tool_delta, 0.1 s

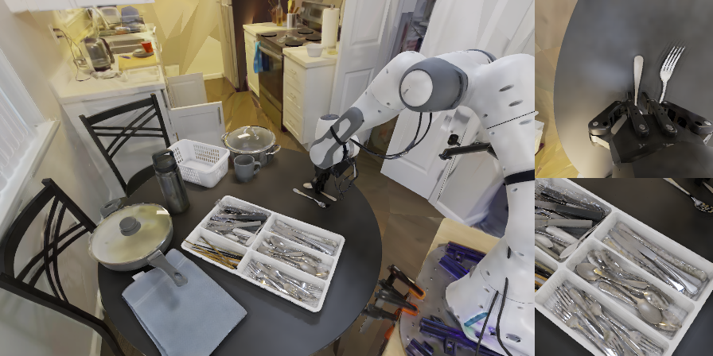R 211 775 851, 0 100 -1, -65 -1 -76, 27. Camera 793, -2 64 77, 100 2 0

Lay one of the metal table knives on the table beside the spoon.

R499502485500499500501
